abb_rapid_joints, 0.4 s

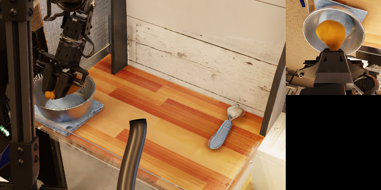R joints 28 23 12 17 79 13, 231 178 71, -46 9 -88, 11 -98 -15, 17. Camera -190 -286 551, 65 43 -63, 55 -83 0
MoveAbsJ [27.8,22.7,12.0,17.2,78.5,12.5], vmax, fine, tool0;
g_MoveTo 16.9;

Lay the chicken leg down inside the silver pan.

MoveAbsJ [28.4,26.3,12.2,18.8,75.8,11.9], vmax, fine, tool0;
g_MoveTo 0.0;
